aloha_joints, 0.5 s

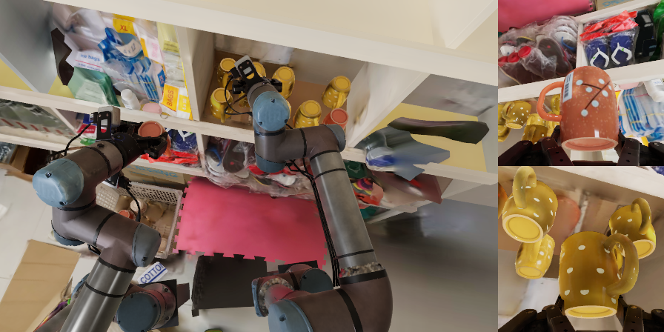R joints 93 -94 98 -143 -93 4, 621 -130 196, 76 -2 -65, 3 100 0, 61. L joints 61 -118 111 -132 -92 2, 461 165 222, 65 -40 -64, 52 85 1, 64. Camera 86 4 920, 34 -11 -94, -13 -99 7
[1.060, -2.056, 1.935, -2.312, -1.600, 0.041, 0.74, 1.620, -1.639, 1.705, -2.493, -1.626, 0.066, 0.69]

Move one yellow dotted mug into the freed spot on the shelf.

[1.060, -2.056, 1.935, -2.312, -1.600, 0.041, 0.27, 1.623, -1.634, 1.774, -2.567, -1.629, 0.069, 0.24]
